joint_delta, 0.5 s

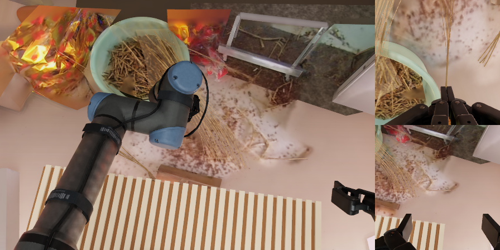R joints -73 -53 -111 -77 82 14, 369 -341 485, 49 1 -87, 1 -100 0, 88. L joints -101 -116 -88 -63 112 102, 641 119 211, 13 36 -93, -92 39 2, 2. Camera 275 0 1135, 32 1 -95, 2 -100 0

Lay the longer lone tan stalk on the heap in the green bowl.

L585459475633362807498
